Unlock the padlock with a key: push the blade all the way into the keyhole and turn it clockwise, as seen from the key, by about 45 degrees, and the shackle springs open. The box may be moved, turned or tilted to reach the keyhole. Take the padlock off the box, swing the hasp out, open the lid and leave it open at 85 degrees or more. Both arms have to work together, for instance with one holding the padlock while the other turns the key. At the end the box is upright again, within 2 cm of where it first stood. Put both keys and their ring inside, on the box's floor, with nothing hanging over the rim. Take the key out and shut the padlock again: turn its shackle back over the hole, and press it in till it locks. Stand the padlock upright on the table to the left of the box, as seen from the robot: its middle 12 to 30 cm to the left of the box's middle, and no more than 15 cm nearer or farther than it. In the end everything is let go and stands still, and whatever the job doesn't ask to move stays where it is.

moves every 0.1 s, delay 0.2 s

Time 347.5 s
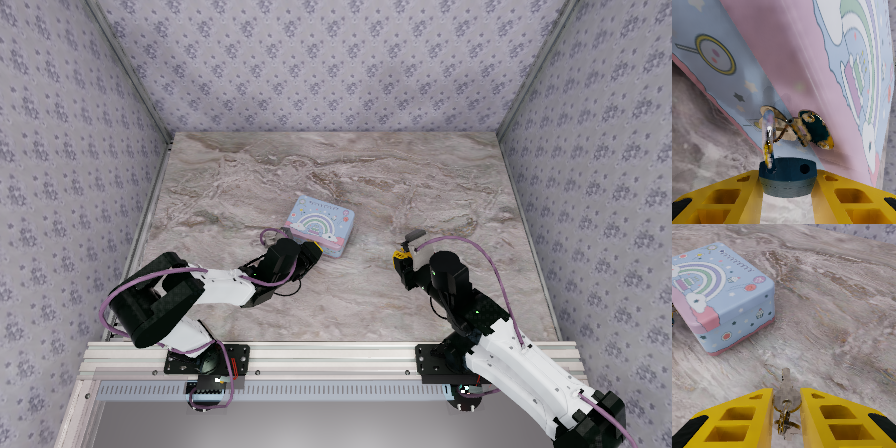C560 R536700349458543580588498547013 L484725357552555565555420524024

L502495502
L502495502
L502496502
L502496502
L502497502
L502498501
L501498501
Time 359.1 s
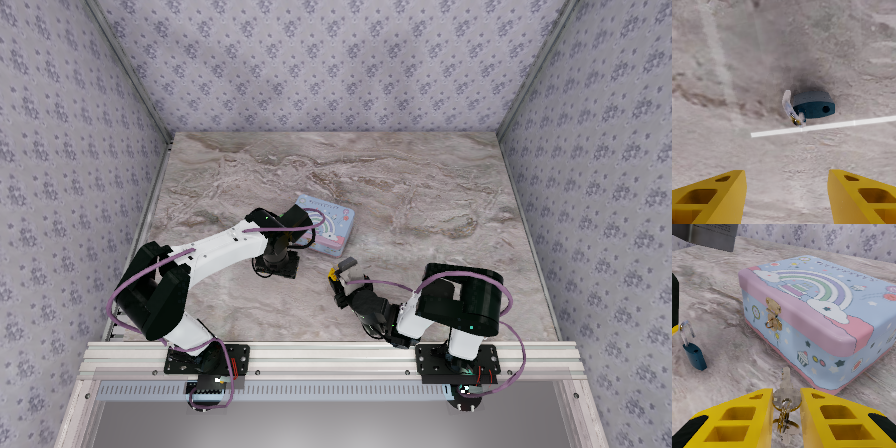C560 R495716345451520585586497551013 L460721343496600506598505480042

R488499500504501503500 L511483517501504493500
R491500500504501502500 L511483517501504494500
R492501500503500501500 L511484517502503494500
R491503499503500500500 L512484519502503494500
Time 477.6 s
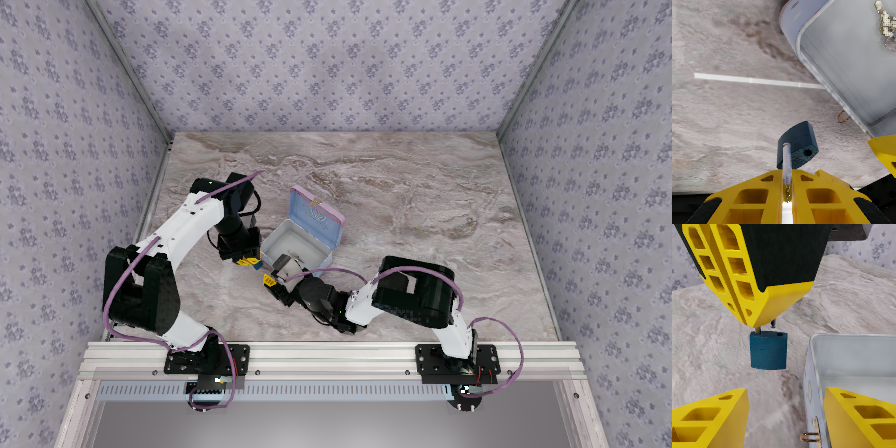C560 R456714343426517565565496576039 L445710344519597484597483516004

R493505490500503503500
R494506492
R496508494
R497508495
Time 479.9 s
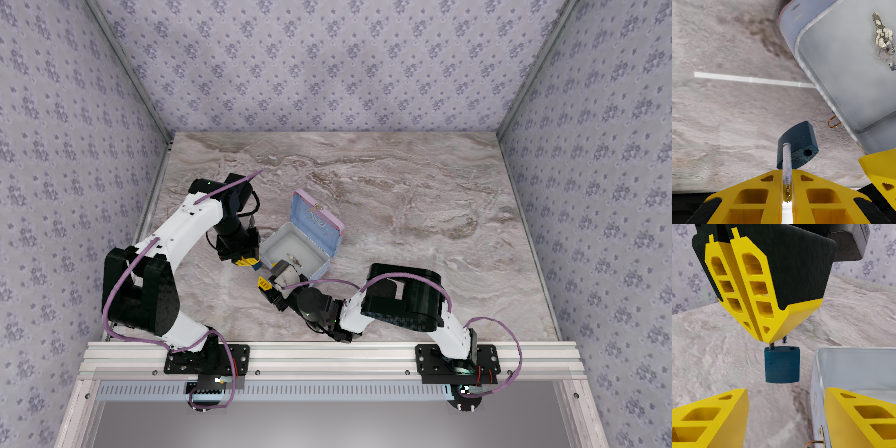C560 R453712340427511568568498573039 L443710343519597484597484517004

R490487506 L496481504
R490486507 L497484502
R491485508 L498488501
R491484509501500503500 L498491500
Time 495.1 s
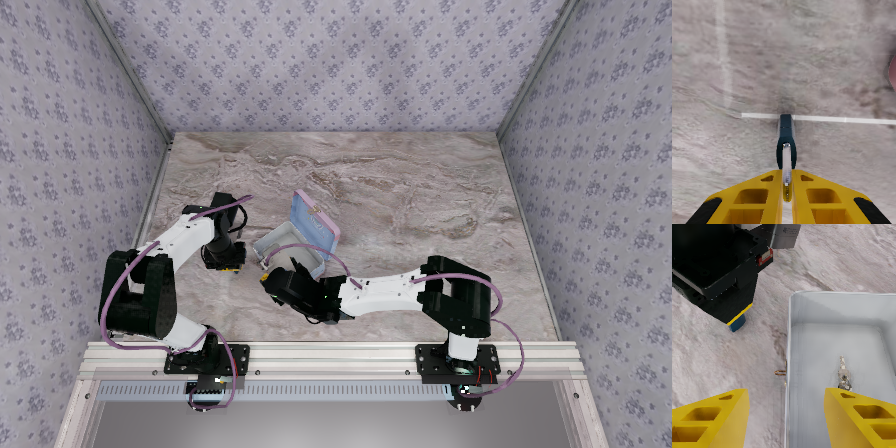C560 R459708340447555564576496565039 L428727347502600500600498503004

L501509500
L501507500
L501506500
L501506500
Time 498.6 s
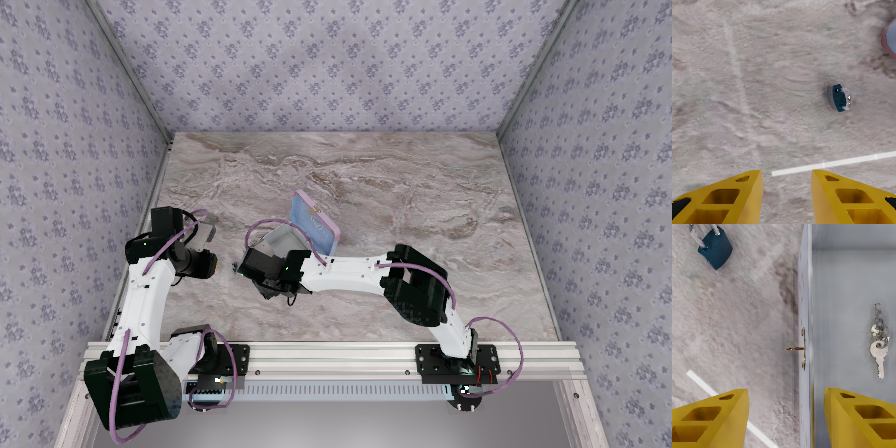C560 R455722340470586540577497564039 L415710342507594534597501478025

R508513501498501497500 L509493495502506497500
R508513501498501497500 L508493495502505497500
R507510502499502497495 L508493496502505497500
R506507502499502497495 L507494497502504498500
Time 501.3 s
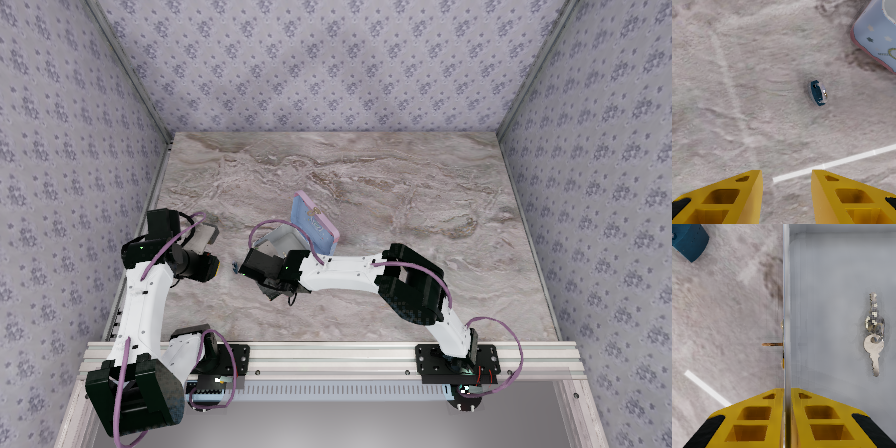C560 R457726342474587541581497558002 L417708341512593535595499470025

R504500505501517499500
R506500505501518499500
R506500506501518499500 L506505505494495501500
R507500506501518499500 L513510509487490502500
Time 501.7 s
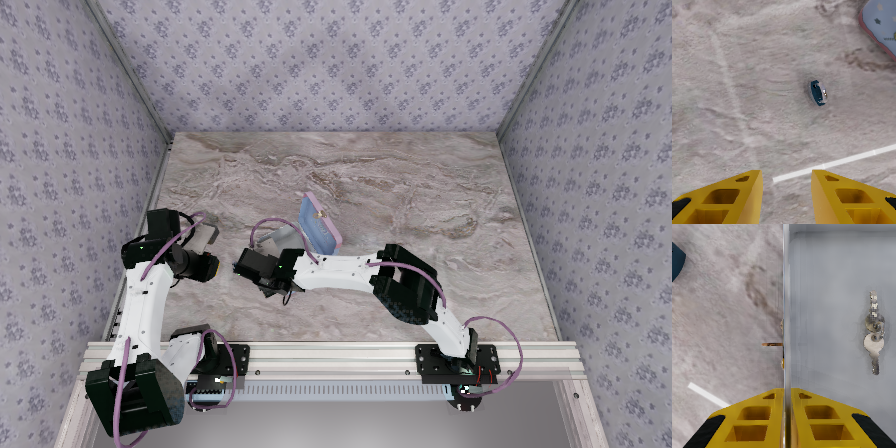C560 R457726343480588544589497545002 L417708341512593535595499470025

R507500507501518499500 L518513513481486504507
R508500507501518499500 L517516513478482505507
R508500508501519499500 L513517510479479506507
R509500509501519499500 L512515506480479506500
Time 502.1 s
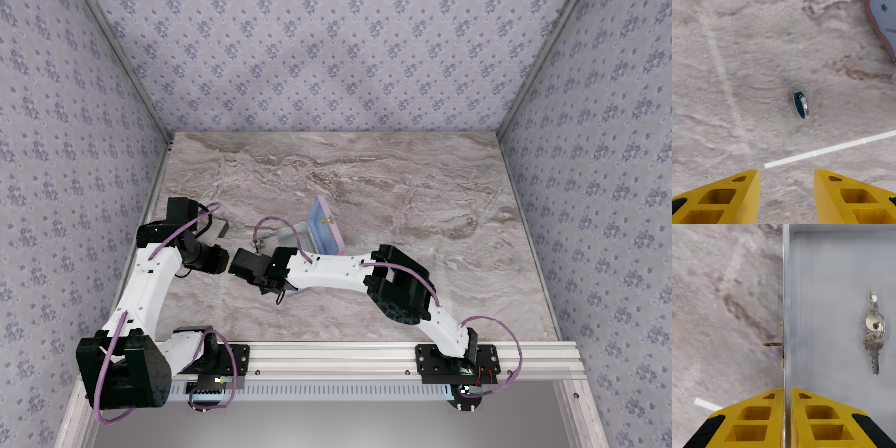C560 R458726345488588546595497530002 L424712346510598520597495476031

R510500509501519498500 L508519501483482505500
R510500510502518498500 L505522496485486505500
R509500507502513498500 L501516491489490505500
R510500507502512498500 L500515492493494504500
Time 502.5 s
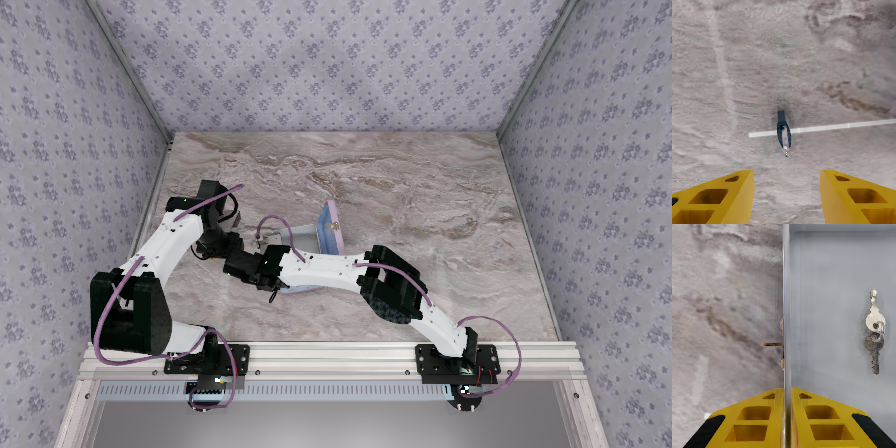C560 R459726347496588548599497514002 L428717351505600505600495492034

R510500508501511498500 L499514493496497503500
R509500508501511498500 L498516493497498503500
R509500508501510498500 L498519492496499503500
R510500508501509498500 L497520491496499503500
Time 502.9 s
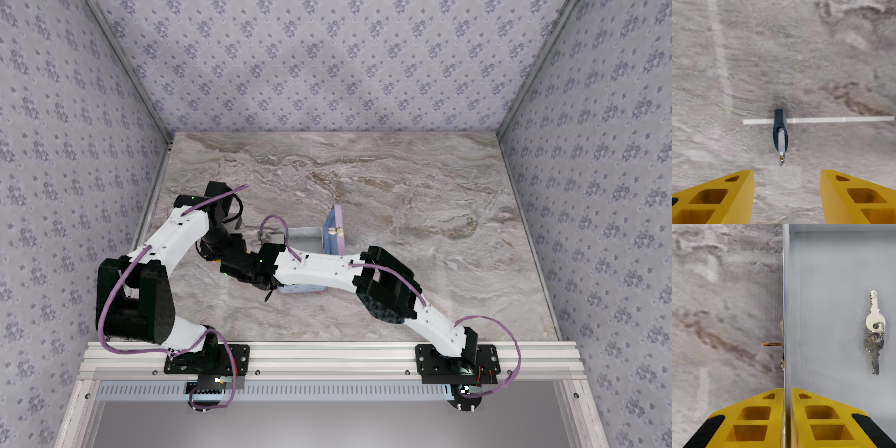C560 R460726348501588548600497504002 L429719351505600503600495497034

R510500508501508498500 L497520491496500503500
R510500508501507498500 L498519491496500503500
R509500508501506498500 L498519491496500503500
R508500508501505498500 L498518491496500503500
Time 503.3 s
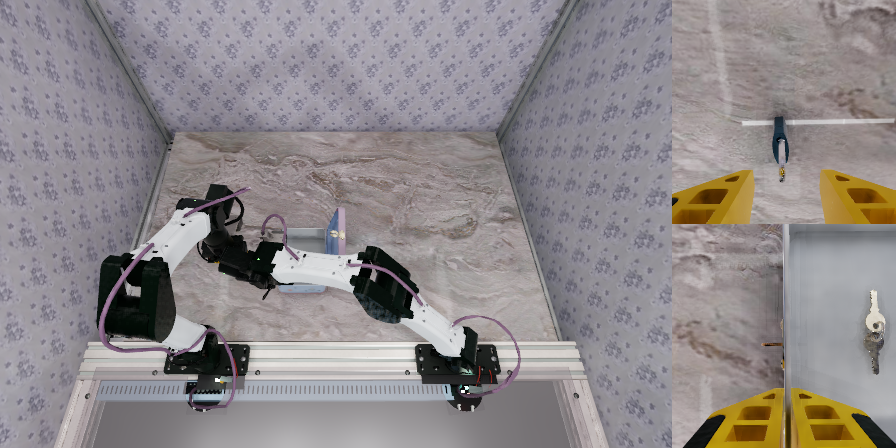C560 R461726349504588548600497497002 L429722350505600503600495497034

R507501507501504498500 L497516490496500503500
R507500506501503498500 L497513490496500503500
R506500506501502498500 L497511490495500503500
R506500506501502498500 L497510489495500503500
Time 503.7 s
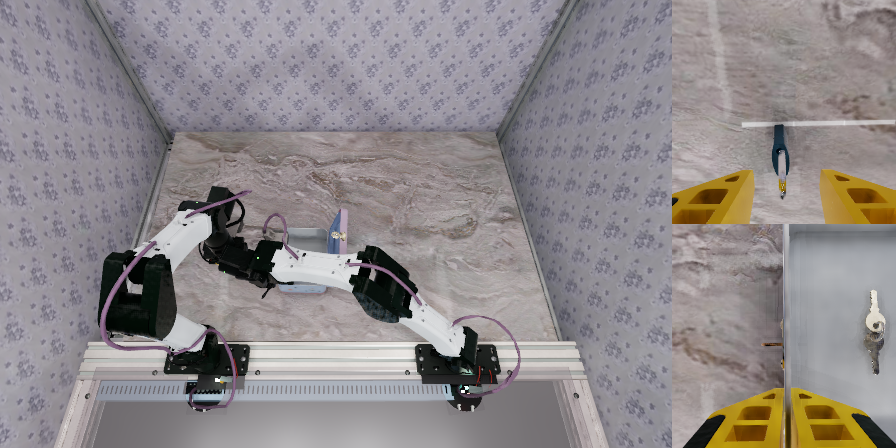C560 R461726349505588548600497495002 L429724351505600503600495497034

R506500505501502498500 L497510489495500503500
R505500504 L498508490496500503500
R503500503 L499505493497500502500
R502500502 L500502496
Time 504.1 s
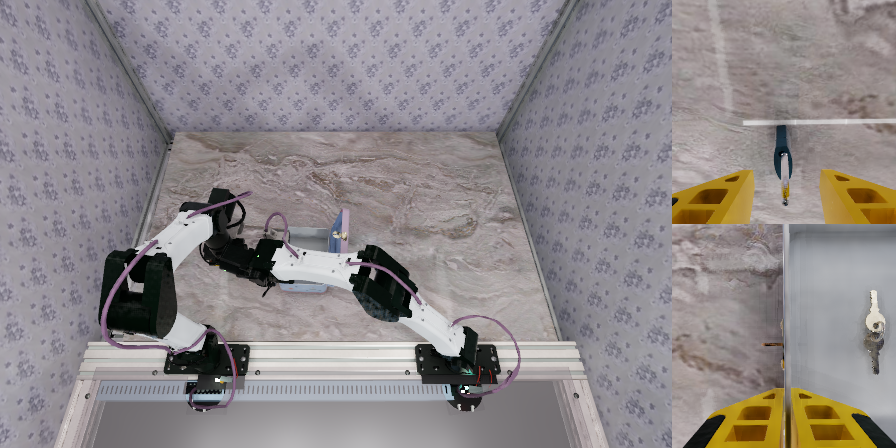C560 R462726350506588548600497493002 L428726349503600501600497497034

R502500501 L499501498
R502500501 L499501498
R502500501
R502500501
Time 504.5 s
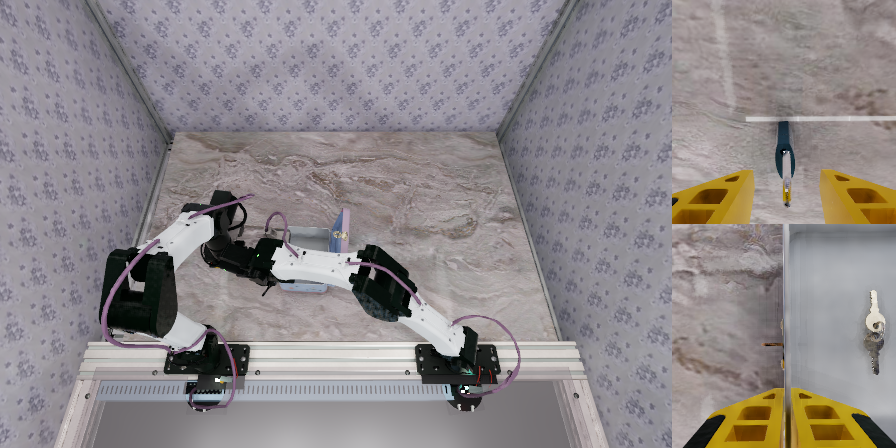C560 R462726350507587548600496492002 L428727349502600500600498497034

R502500501
hold
hold
hold
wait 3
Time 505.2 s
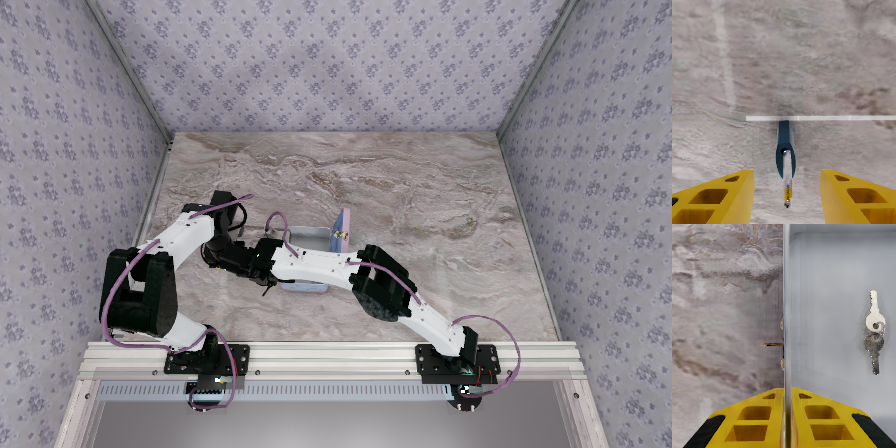C560 R463726351507587549600496492002 L428727349502600500600498497034

L500500499500500500494
L500500499500500500494
L500500500500500500488
L500499501500500500488
L501499501500500500491
hold
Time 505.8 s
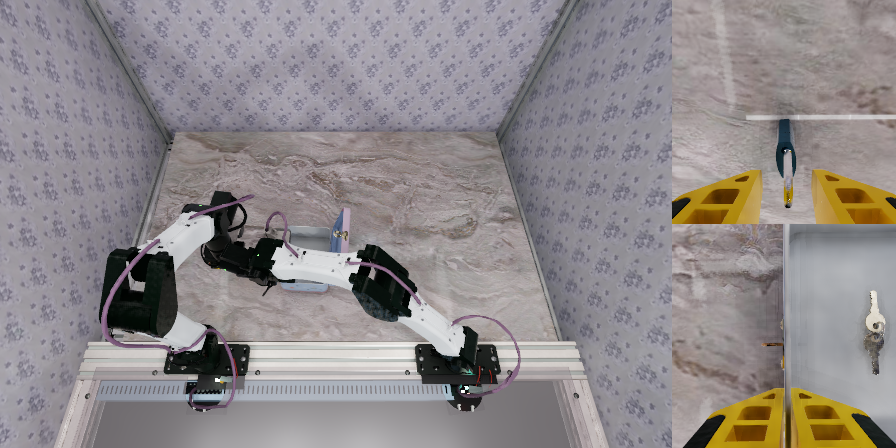C560 R463726351507587549600496492002 L428727348502600499600498497020

hold
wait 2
L500499501500500500494
L500498501501500500494
L500498501501500500492
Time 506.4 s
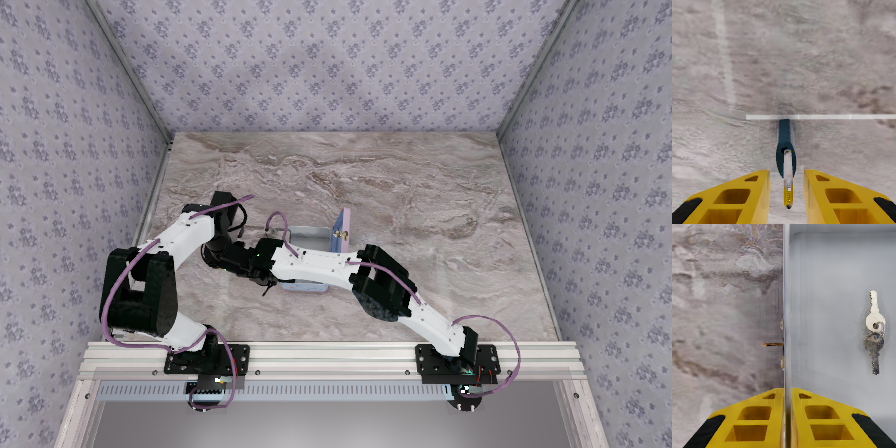C560 R463726351507587549600496492002 L428727348502600499600498497015

L500498501501500500493
L500498501501500500495
hold
hold
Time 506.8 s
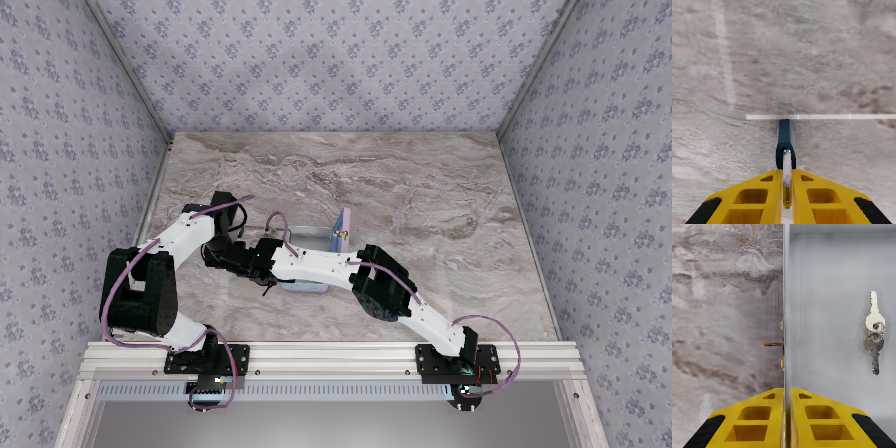C560 R463726351508587549600496492002 L428727348502600499600498497004

hold
L500500501501500500504
hold
L500500501500494500500
L500500501500489500500
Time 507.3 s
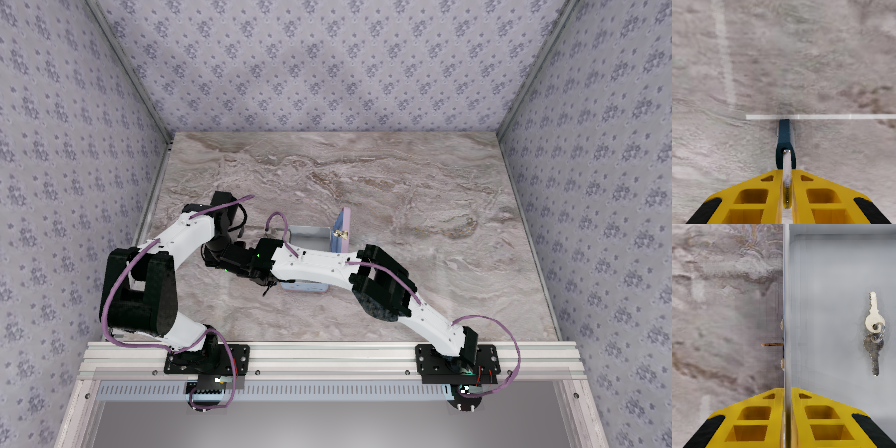C560 R463726351508587549600495492002 L428727348502600499600498497004

L500501501500490500500
L500500501501493500500
L500500501501496500500
hold
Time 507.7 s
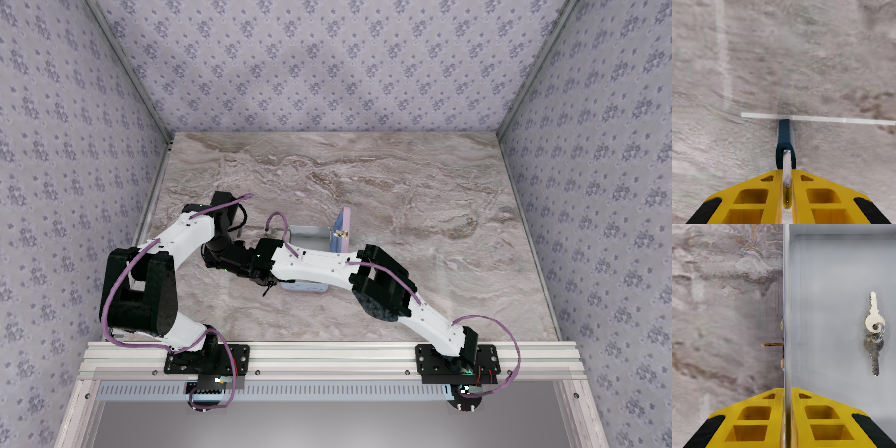C560 R463726351508587549600495492002 L428727348502600499600498506004

hold
hold
L500502501
L500503501
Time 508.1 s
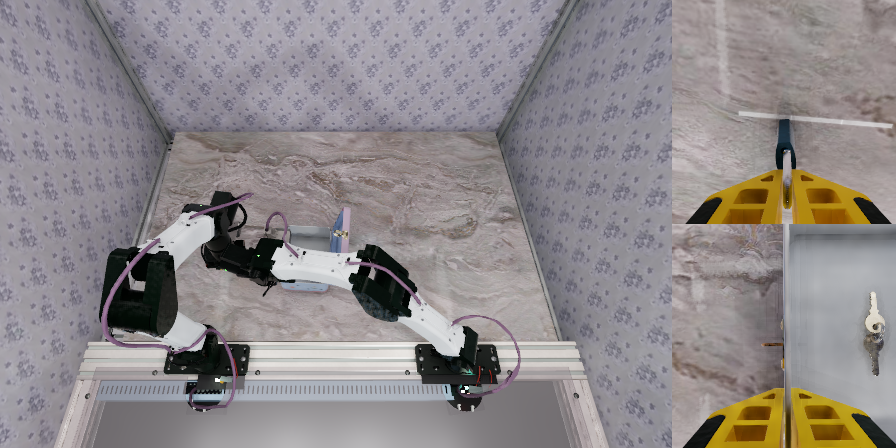C560 R463726351508587549600495492002 L428727348502600499600498508004

L500504501
L500505501
L500505501
L500505501
L500505500500495500500
L500505500500490500500
L500505500500491500500
L500505500500494500500
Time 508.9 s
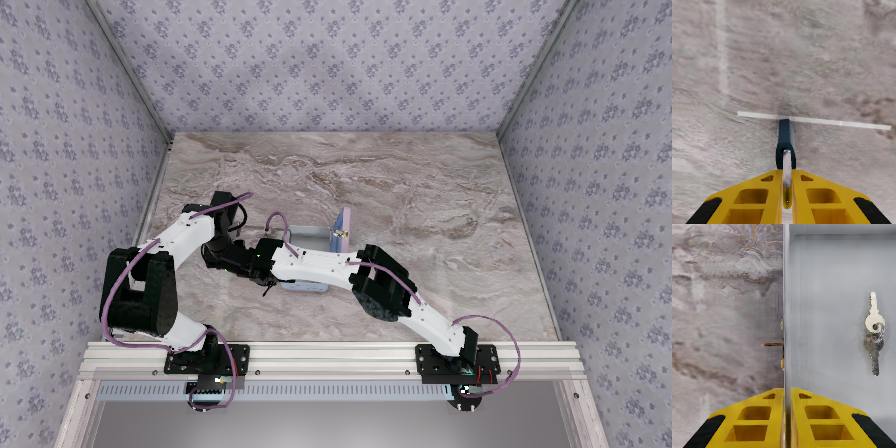C560 R463726351508587549600495492002 L428727348502600500599498511004

L500505500500497500500
L500505500
L500505500
L500504499
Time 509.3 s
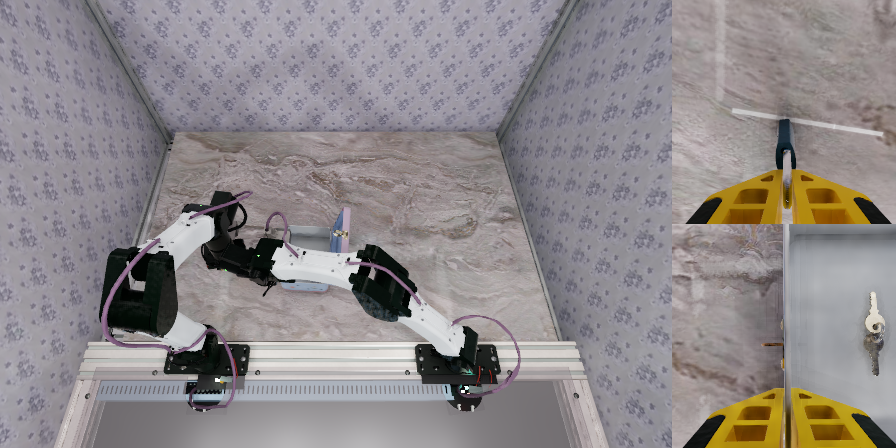C560 R463726351508587549600495492002 L428727348502600500599498516004

L500504498
L500503498
L500503499
L500503498
L500503499
L500503498
L500503498
L500503498
L500503499
L500505499
L500505498
L500505498
L500505498
L500505499
L500505499
L500505498
L500505499
L500505498
L500505499
L500505499
L500505499
L500505498
L500505498
R499500499500500500540 L500505498
R500500499500500500540 L500505498
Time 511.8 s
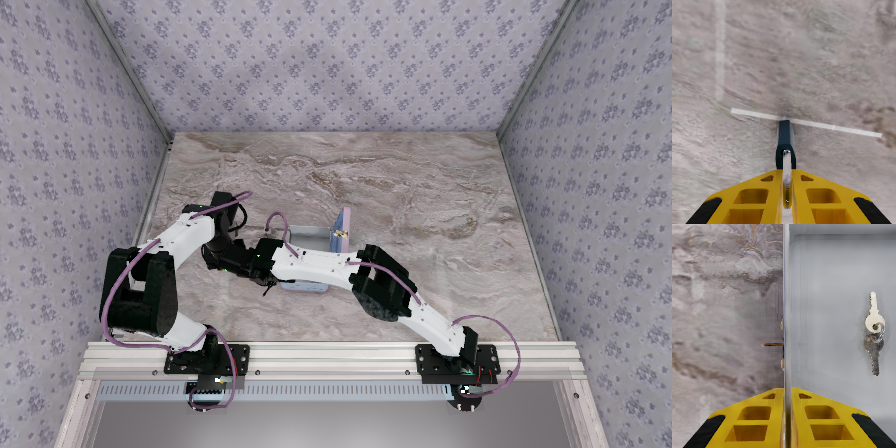C560 R463726351508587549600495492002 L428728348502600500599498517004

R498497502501500501526 L500505499
R494494505503500502500 L500505498
R494493505504501503500 L500505498
R494493505504501503500 L500505499
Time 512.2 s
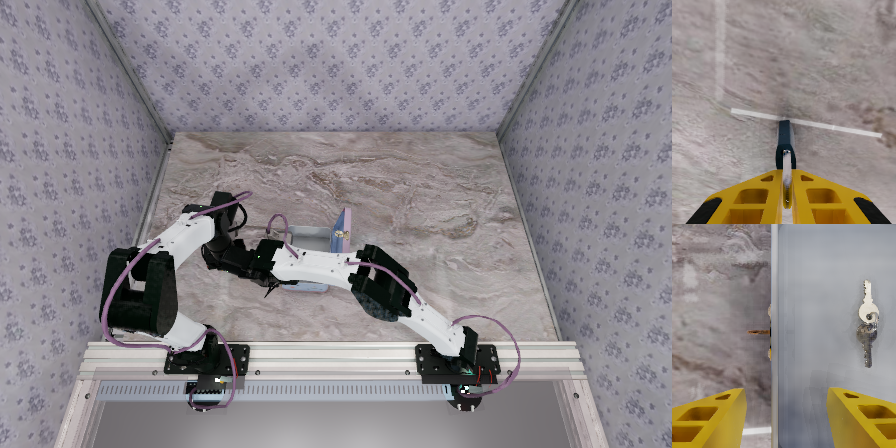C560 R464728349510588546600493493043 L428728348502600500599498517004

R494493505504501503500 L500505499
R494493505503501503500 L500505498
R495485500505499503500 L500505498
R497478494505497502500 L500505499
R500472490507495502500 L500505498
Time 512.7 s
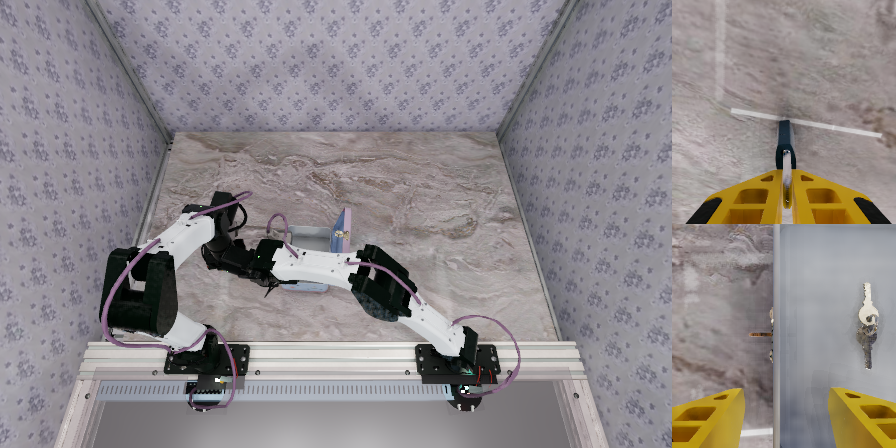C560 R464727350509588548600493493043 L428728348502600500599498517004

R502464485507493502500 L500505498
R505457482510488503500 L500505498
R506455482511485504500 L500505498
R507459485513482504500 L500505498
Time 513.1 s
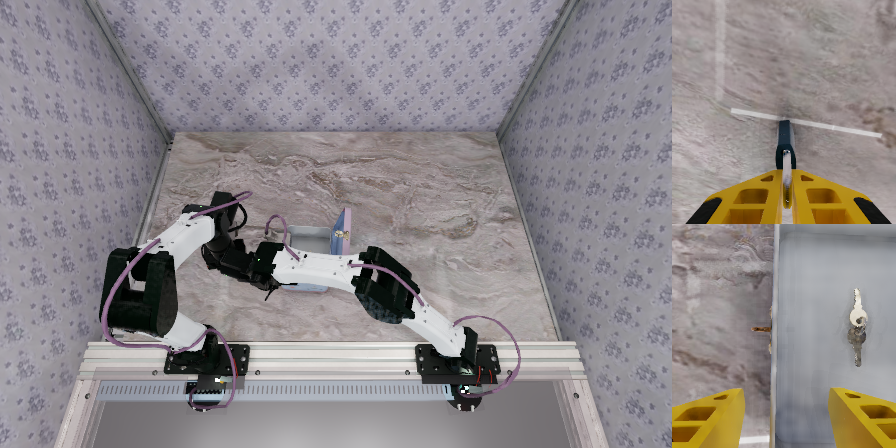C560 R465721347507585552600493498044 L428728348502600500599498517004

R503463488514480505500 L500505498
R499469490515478507500 L500505498
R495472490515477508500 L500505499
R492473491515477510500 L500506498
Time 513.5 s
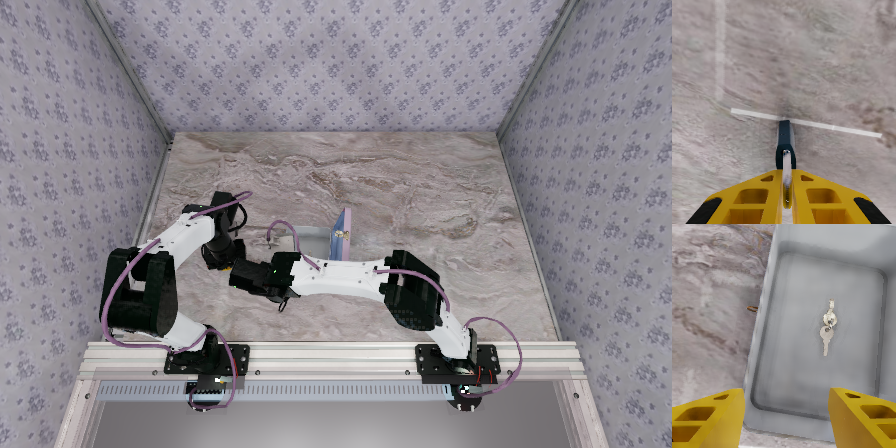C560 R469713342497579561599492515044 L428728348502600500599498517004

R488473491515476511500 L500507498
R487473492514477512500 L500507498
R486473492512479512500 L500507498
R486474493511482512500 L500507498
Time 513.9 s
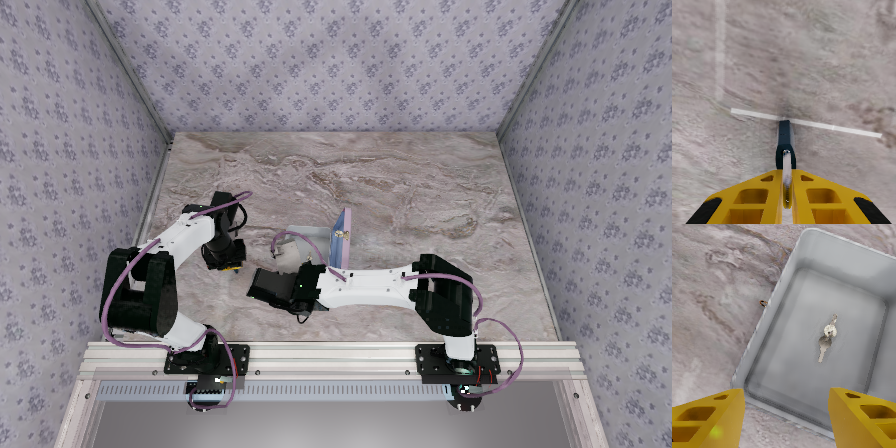C560 R471710339481572567593492536044 L428728348502600500599498517004

R486475492510483511496 L500507498499497500500
R487477490509483511500 L500507498499495500500
R488477488508482511500 L500507498499492500500
R488479489506485510500 L500507498499493500500
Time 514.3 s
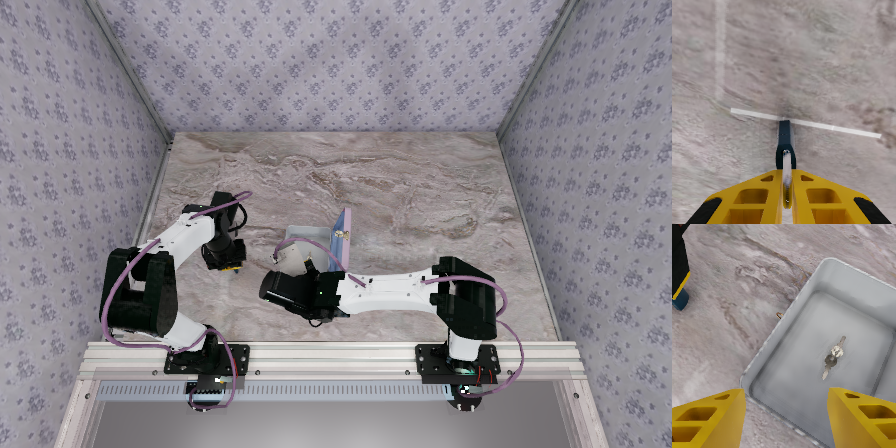C560 R470707339468565569587491548041 L428728348502600500598498519004

R487480490504489510500 L500506499499495500500
R486483492502492509500 L500506498
R489487491501494508500 L500503500
R491488491500494508500 L500502499
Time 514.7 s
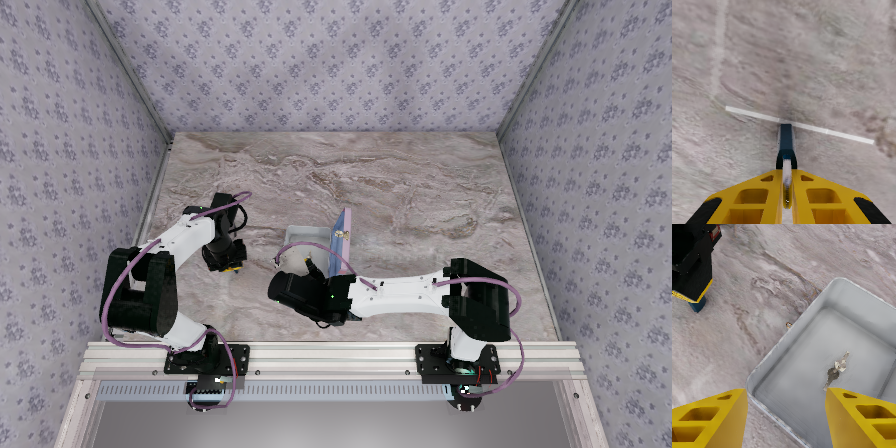C560 R469704338461561569583491555040 L428729348502600501597498524004

R492489491500495507500 L500502499
R493489493499496507500 L500502499
R494491496500497506500 L500502499
R496495498500499504500 L500502499
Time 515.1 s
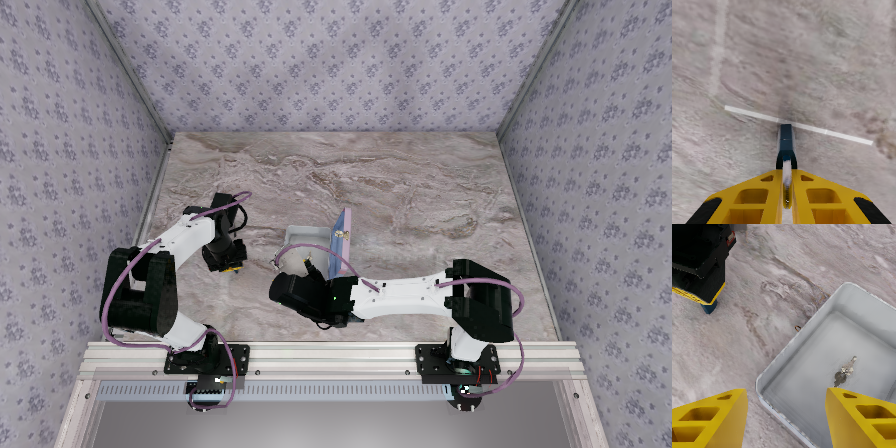C560 R468702336456559568581494558040 L428729348502600501597498525004

L500502499
L500502499
L500502499
R501502501 L500502499
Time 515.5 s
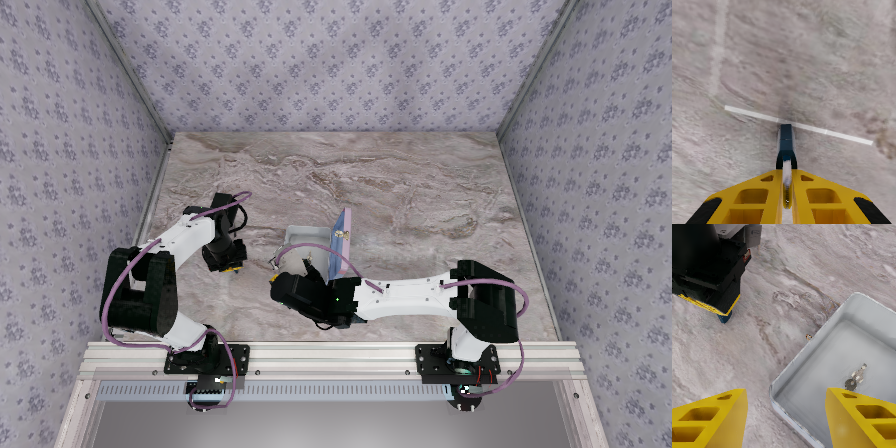C560 R467701336453557567581497559040 L428729348502600501597498525004

R501502501 L500502499
L500502499
R501502501 L500502499
L500502498
L500502499
L500502499
L500504499499501500490
L500506499
L500508499
L500510499
L500511498
L500513498
L500513498
L500513498
L500513498
L500513498
L500512499
L500513498
L500513498
L500512498
L500512498
L500513498
L500513498
L500512499
L500512498
L500512498
L500513499
L500508498499501500504
L500503499
L500500498
L500498499
L500496499
L500495499
L500495500
L500495500
L500495500
L500495500
L500495500
L500495500
L500495500
L500495500
L500495500
L500495500
L500495500
L500495500
L500495500
L500493500
L500491500
L500489500
L500487500
L500487500
L500487500
L500488500
L500488500
L500490500
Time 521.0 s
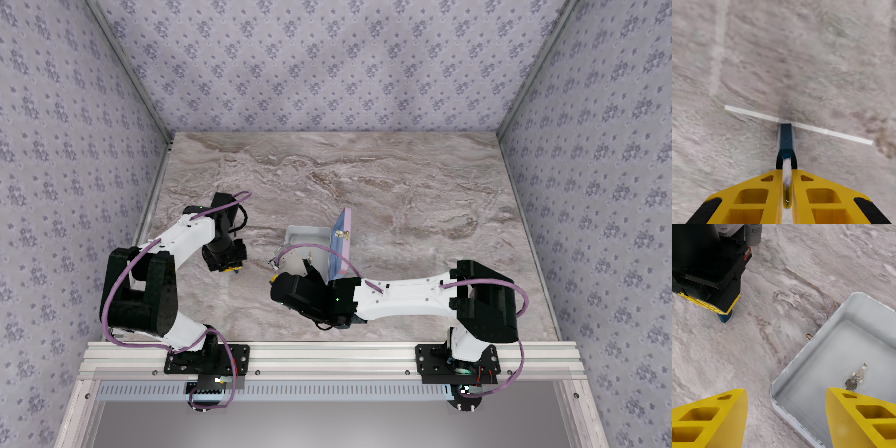C560 R467701336453557567581496559040 L428728348502600500597498525004

L500493500
L500495500
L501495502
L501496503
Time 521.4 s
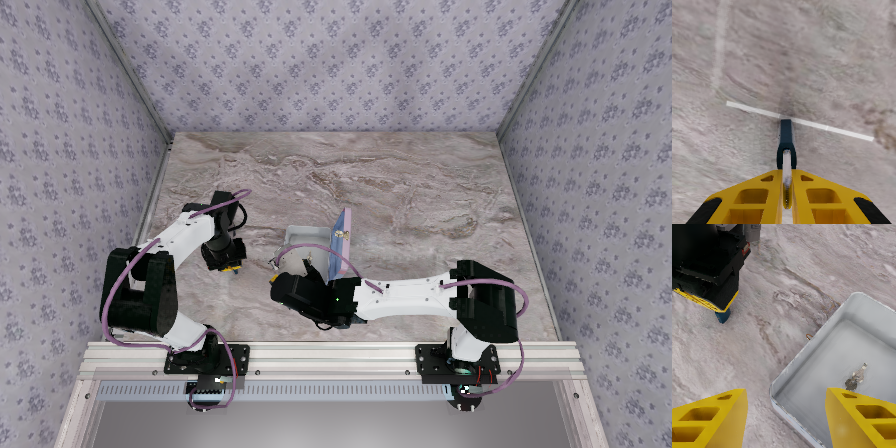C560 R467701336453557567581496559040 L428727348501600498597499525004

L501496503
L500498502
hold
hold
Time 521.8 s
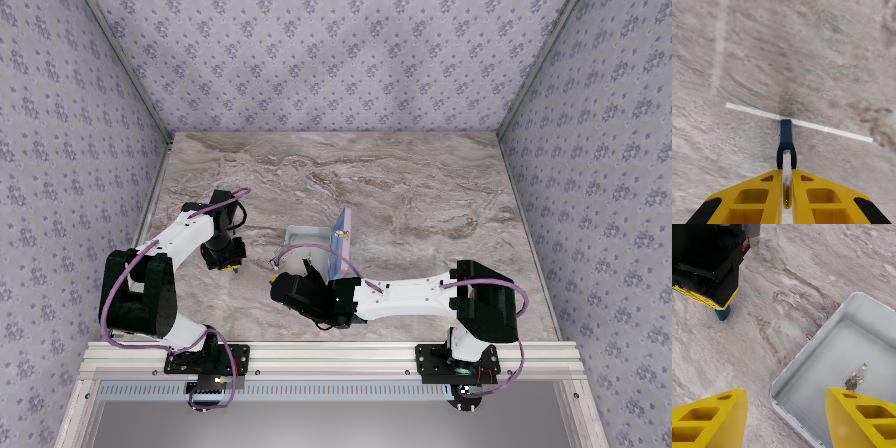C560 R467701336453557567581496559040 L428726348502600500597499525004

hold
L500503500
L500505500
L500507500
L500509500
L500509500
L500509500
L500509500
L500509500
L500508499
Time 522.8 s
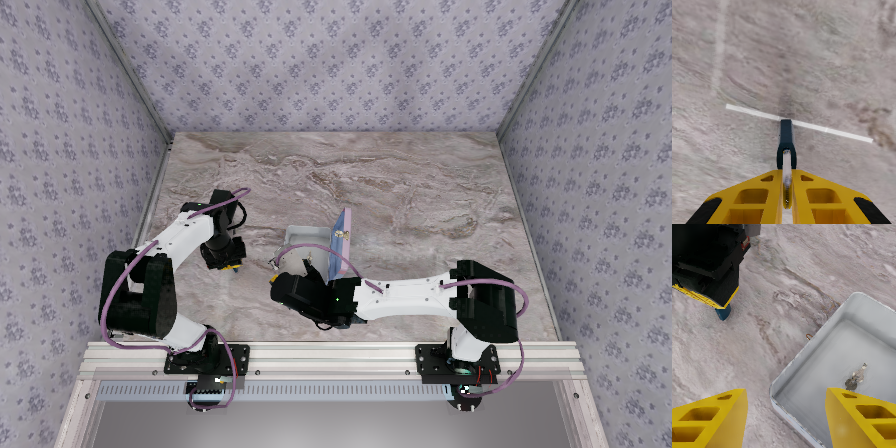C560 R467701336453557567581496559040 L428726348502600500597498524004

L500506499
L500504500
L500503500
L500502499
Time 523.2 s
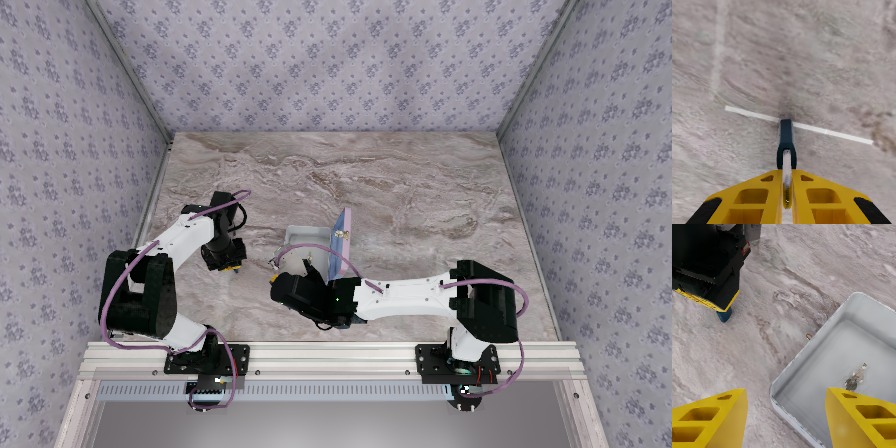C560 R467701336453557567581496559040 L428727348502600501597498524004

L500502499
L500501499
L500501499
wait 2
L500501499499499500514
L500500499499499500513
L500500499499499500509
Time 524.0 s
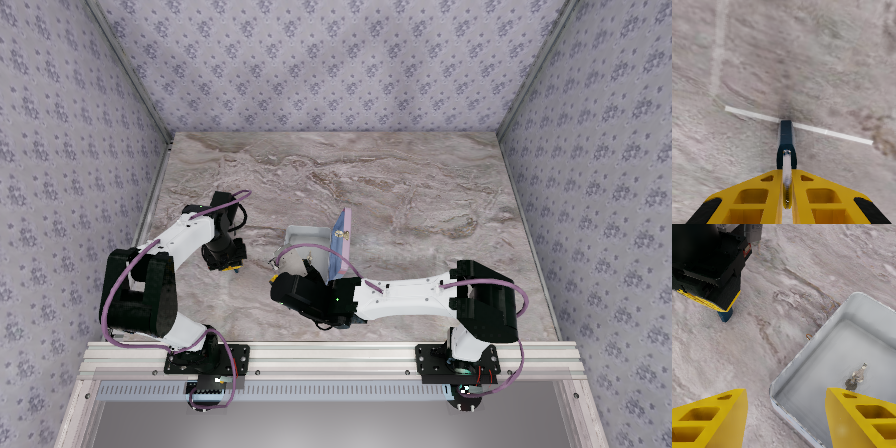C560 R467701336453557567581496559040 L428728348502600501597498524007

L500498500
L500497500
L500497500
L500495500
L500492500
L500489500
L500487501
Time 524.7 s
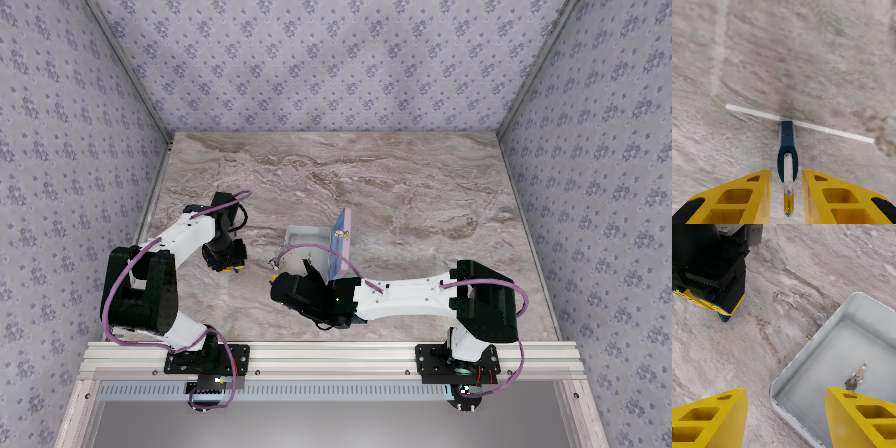C560 R467701336453557567581496559040 L428728348501600499597499524016

L500488502
L501490501
L501492501
L500492501
